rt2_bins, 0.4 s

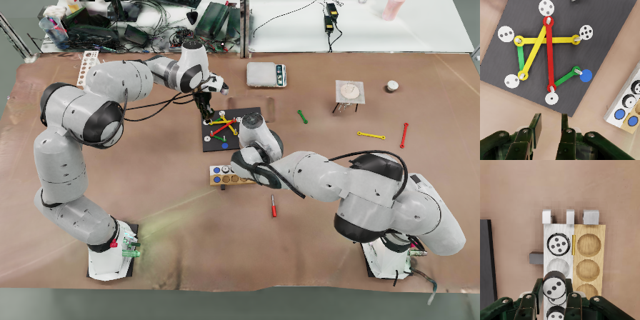R 306 -10 64, 6 -2 -100, -99 -10 -6, 29. L 480 175 143, -19 -5 -98, -82 -55 19, 27. Camera -300 28 1286, 45 0 -89, 0 -100 0

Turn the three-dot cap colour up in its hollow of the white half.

0 117 146 139 92 96 165 254 105 125 134 107 182 108 153
